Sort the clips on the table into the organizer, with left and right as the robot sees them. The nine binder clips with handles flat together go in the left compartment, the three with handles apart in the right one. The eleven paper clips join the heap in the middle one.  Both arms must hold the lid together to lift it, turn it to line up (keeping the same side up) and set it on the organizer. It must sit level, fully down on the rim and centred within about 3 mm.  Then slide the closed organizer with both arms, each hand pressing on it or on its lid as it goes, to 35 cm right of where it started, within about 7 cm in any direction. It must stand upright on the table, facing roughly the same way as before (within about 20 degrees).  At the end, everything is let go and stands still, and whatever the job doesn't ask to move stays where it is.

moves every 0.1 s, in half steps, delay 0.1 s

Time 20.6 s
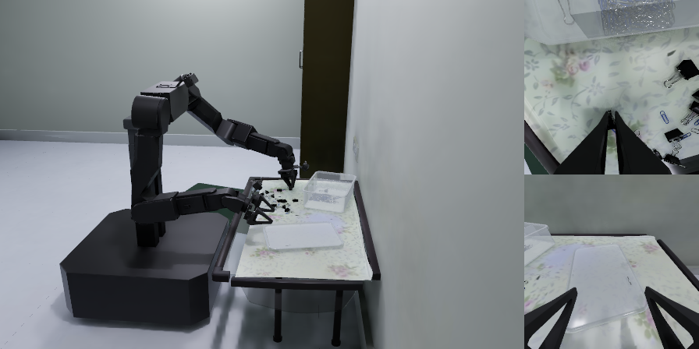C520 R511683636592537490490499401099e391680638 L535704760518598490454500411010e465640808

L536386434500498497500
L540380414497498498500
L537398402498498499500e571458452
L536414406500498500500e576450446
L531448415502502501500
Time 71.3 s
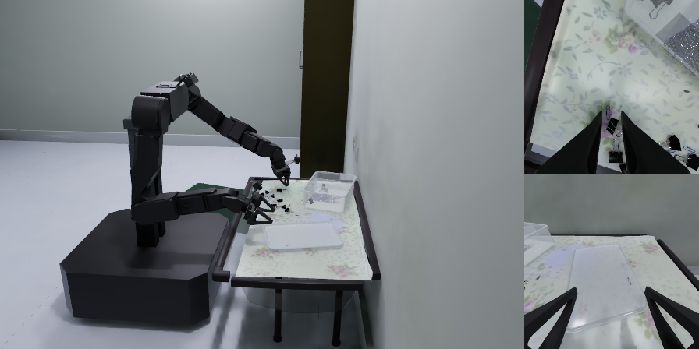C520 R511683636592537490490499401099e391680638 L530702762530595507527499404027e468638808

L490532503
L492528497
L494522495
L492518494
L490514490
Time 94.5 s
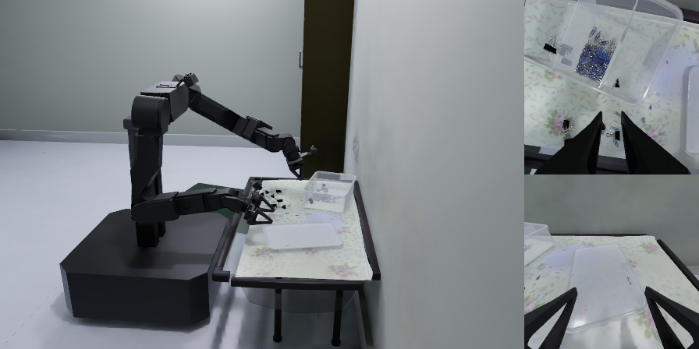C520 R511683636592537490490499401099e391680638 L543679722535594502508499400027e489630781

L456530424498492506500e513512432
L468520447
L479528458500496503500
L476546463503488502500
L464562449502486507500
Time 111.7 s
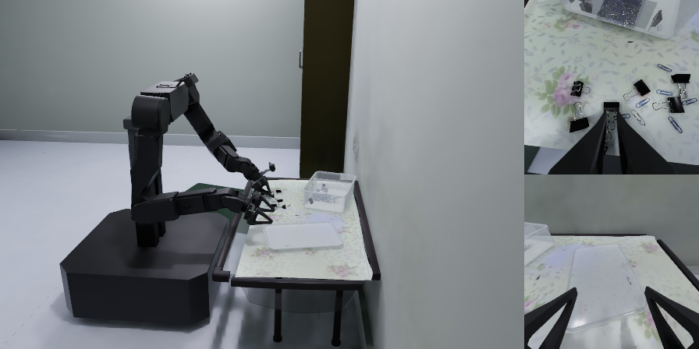C520 R511683636592537490490499401099e391680638 L510705741563578499499500400014e450656804

L486516499501502506495
L484518500502500507495
L484516500502500507495
L485516496501502506500
L487516494501504506500
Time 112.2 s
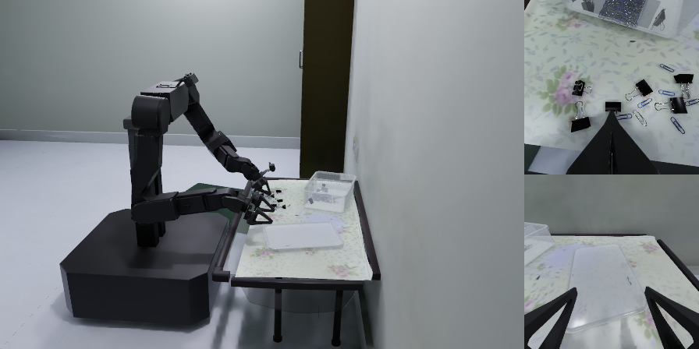C520 R511683636592537490490499401099e391680638 L510705742563578500500500400000e450656804

L487516494501504506500
L485514496501502506500
L487514497501502506506
L487514497501502506500
L487514497501502506500
L485514496501502506500
L485514496501502506500
L485514496501502506500
L487514497501502506500
L487514497501502506500
L486506499501502506500
L487496497501502506500
L488490496501502506525
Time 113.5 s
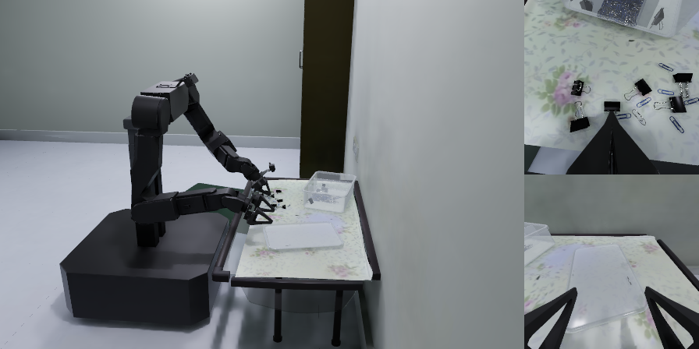C520 R511683636592537490490499401099e391680638 L509706741562579500500500400000e450656804

L495484496502504501525
L505466497500504497516
L512448497
L520448501499502492500
L522462502499502492500
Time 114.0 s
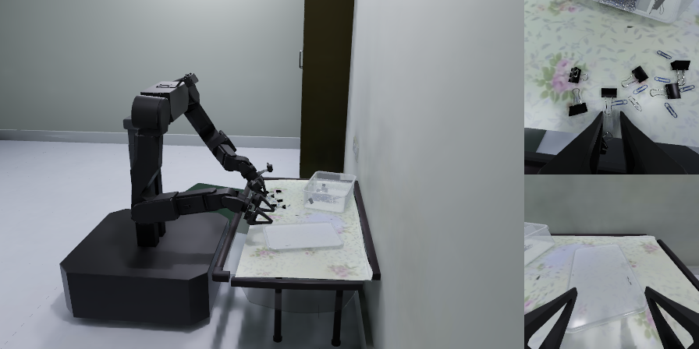C520 R511683636592537490490499401099e391680638 L505704740557582500500500400024e452655804

L514478501499502494500
L513478503499502494500
L513478503
L513478503
L513482503
L509490502
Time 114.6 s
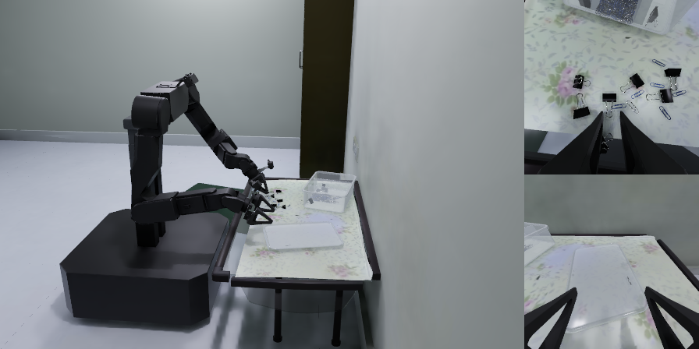C520 R511683636592537490490499401099e391680638 L507701740559581499499499400024e453654805

L503496500
hold
hold
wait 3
L503510502
L503516502
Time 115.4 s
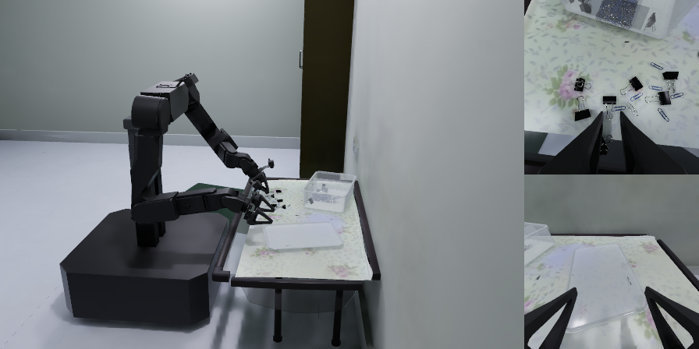C520 R511683636592537490490499401099e391680638 L508700740560580498498499400024e453653805

L501522506
L501524506
L495528503
L492532501
L490532503
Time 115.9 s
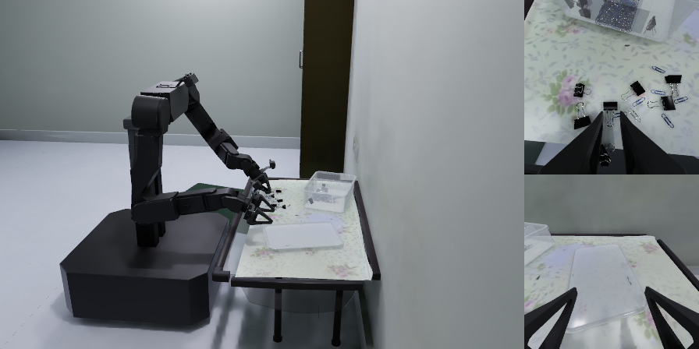C520 R511683636592537490490499401099e391680638 L510702741561579498497500400024e453654805

L493524499
L489518494
L489514491
L489514491
L489514491
L489514491
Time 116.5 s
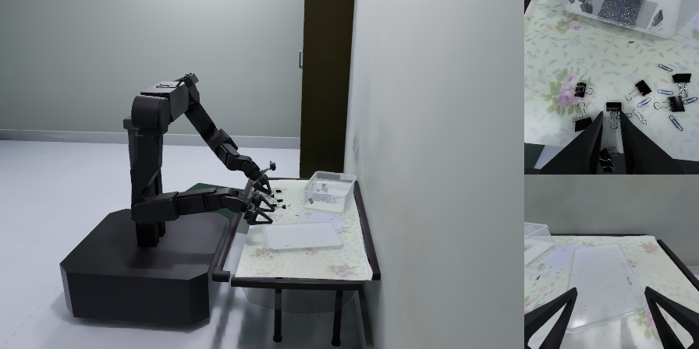C520 R511683636592537490490499401099e391680638 L510704742561579499498501400024e452654805

L491510493
L496506499
hold
hold
hold
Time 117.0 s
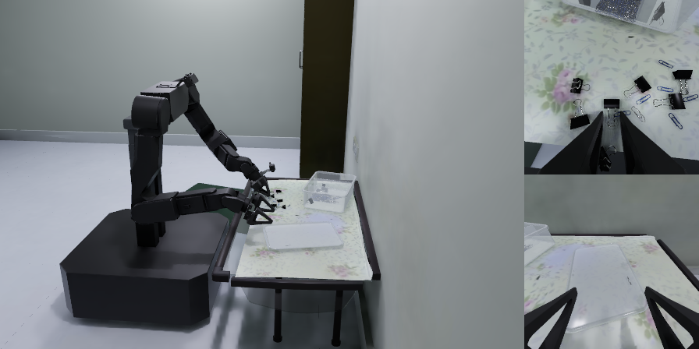C520 R511683636592537490490499401099e391680638 L509706741560580499499500400024e451655804

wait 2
L497502498
L494504498
L496510499
L498514499
L499510502
L499506502503500500495
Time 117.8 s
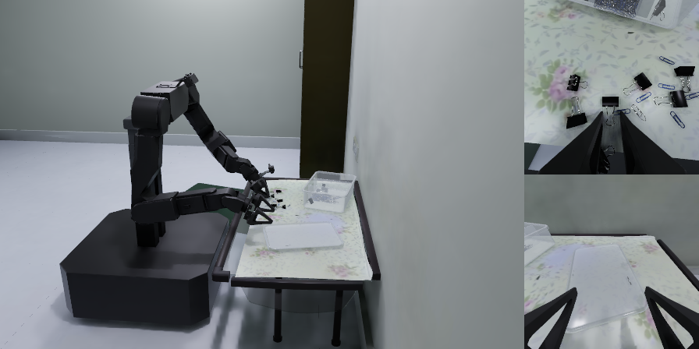C520 R511683636592537490490499401099e391680638 L508707741560580499499499400024e450656804

L499506502503500500495
L499506502502502501493
L500504500502502501493
L499504502502500501493
L500504500502500501494
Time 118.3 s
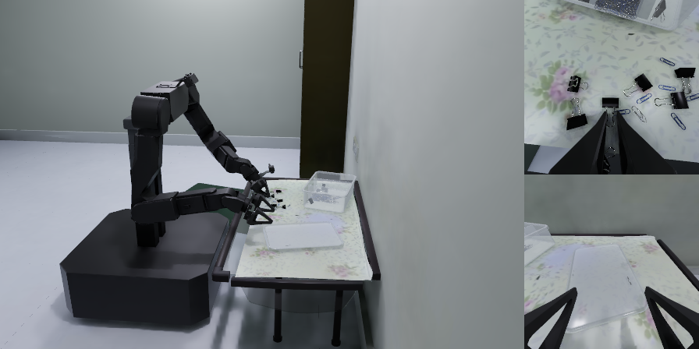C520 R511683636592537490490499401099e391680638 L509707741561579499499500400013e450656804

L500502500502502501495
L500502497500502500495
L500502497500502500495
L497504500502500501495
L499502502502500501506
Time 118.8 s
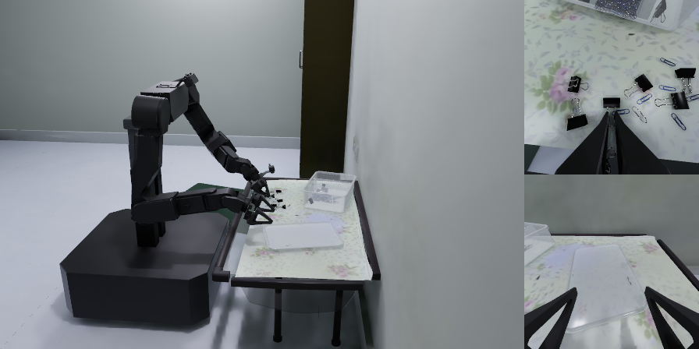C520 R511683636592537490490499401099e391680638 L509707741561580499499500400008e450656804

L498502499
hold
hold
hold
L500492500
L500480500
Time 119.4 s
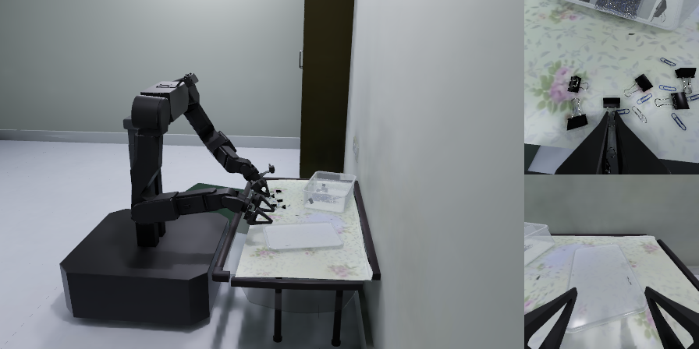C520 R511683636592537490490499401099e391680638 L509707741560580500499500400009e451656804

L500462500
L503448500
L514452498499504492500
L519464508499502489500
L513480513501500493500
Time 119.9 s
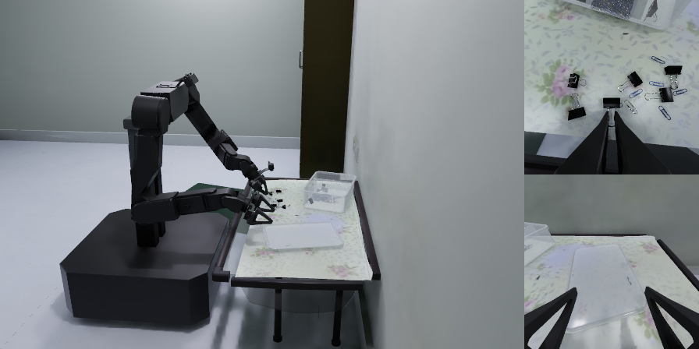C520 R511683636592537490490499401099e391680638 L507703739557582499498500400009e454654804

L509484512
L509484512
L509484512
L508488509
L508490503
